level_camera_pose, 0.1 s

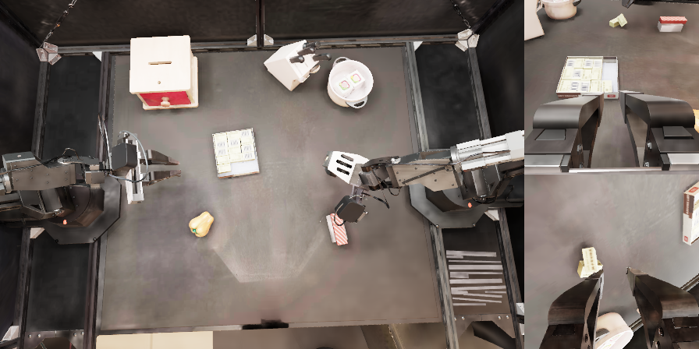R 171 842 204, -38 89 26, -87 -44 23, 23. L -199 794 193, 89 43 14, 15 -1 -99, 13. Camera 917, 0 98 22, 100 0 0
R543711301462589526413456523023 L450699298589543514515499401013

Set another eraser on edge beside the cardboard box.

R546712301461588526412456517022 L450699298590543513515499401014
